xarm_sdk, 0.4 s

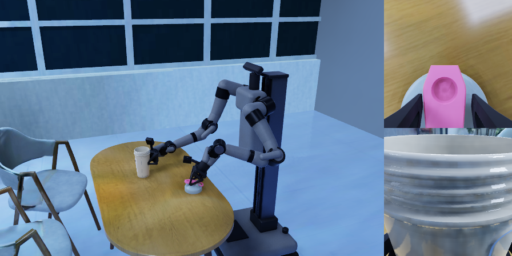R 687 1 89, 64 76 0, 76 -64 1, 76. L 476 223 47, 54 -20 -82, -34 -94 1, 43. Base. Camera 942 1688 900, -29 -89 -34, -95 31 0
right.set_servo_cartesian([687.2, 1.3, 88.7, 73.1, -89.6, 156.8])
right.set_gripper_position(716)
left.set_servo_cartesian([475.8, 222.9, 46.9, 179.5, -35.0, -19.9])
left.set_gripper_position(405)
base.move(0.0, 0.0, 0.0)

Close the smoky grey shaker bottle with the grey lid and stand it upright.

right.set_gripper_position(324)
left.set_servo_cartesian([477.6, 222.7, 47.0, 179.5, -35.0, -19.9])
left.set_gripper_position(0)
base.move(-0.1, 0.0, 0.0)
